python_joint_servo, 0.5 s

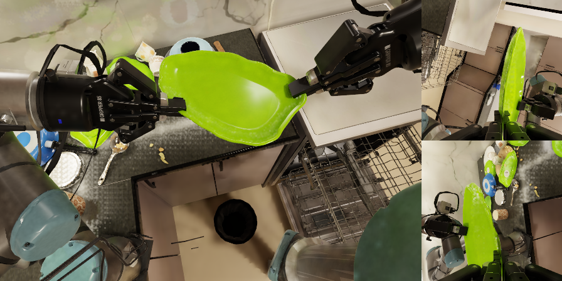R joints 66 -89 96 -231 49 -53, 292 -96 489, -23 82 -52, 6 -52 -85, 4. L joints 55 -130 136 -162 -130 86, 259 78 474, 21 -93 -31, 40 -21 89, 4. Camera 77 -10 771, 41 10 -91, 11 -99 -6
right.servo_j([1.154, -1.558, 1.684, -4.032, 0.855, -0.930])
right.gripper.move(0.004)
left.servo_j([0.967, -2.276, 2.375, -2.820, -2.272, 1.501])
left.gripper.move(0.004)

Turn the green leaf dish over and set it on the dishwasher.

right.servo_j([1.116, -1.605, 1.743, -4.052, 0.832, -0.981])
right.gripper.move(0.000)
left.servo_j([0.966, -2.278, 2.369, -2.799, -2.275, 1.574])
left.gripper.move(0.000)
